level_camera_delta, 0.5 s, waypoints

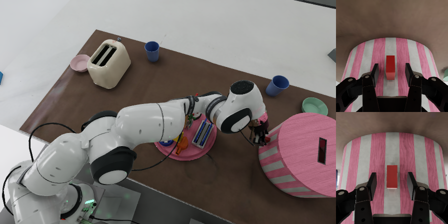R 740 759 95, -70 64 32, -41 1 -91, 50. L 411 758 240, 54 81 -22, 40 -1 92, 50. Camera 859, -1 90 43, 100 1 0

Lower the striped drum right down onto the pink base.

R501499500500499499499 L497500499500500500499
